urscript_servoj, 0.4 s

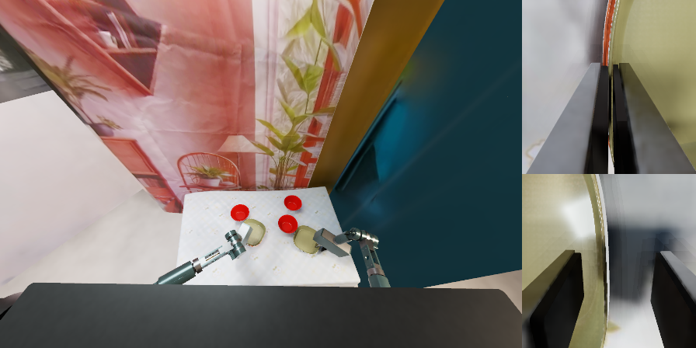R joints -103 90 102 -89 16 73 15, 401 -313 28, 12 20 -97, -49 -84 -23, 31. L joints -87 -98 144 -76 14 68 -120, 412 92 45, 22 -11 -97, 87 -44 24, 1. Torso joints 28. Base. Camera 109 1 949, 66 1 -75, 1 -100 0
servoj([-1.7983, 1.5780, 1.7790, -1.5605, 0.2726, 1.2687, 0.2543]) # right
rq_move(157) # right
servoj([-1.5160, -1.7049, 2.5096, -1.3192, 0.2511, 1.1816, -2.1005]) # left
rq_move(251) # left
set_torso([0.028])
set_base([0.000, 0.000, 0.0000])

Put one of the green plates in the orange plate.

servoj([-1.7983, 1.5783, 1.7787, -1.5623, 0.2731, 1.2688, 0.2542]) # right
rq_move(255) # right
servoj([-1.5120, -1.6963, 2.5144, -1.3707, 0.2511, 1.2179, -2.0977]) # left
rq_move(158) # left
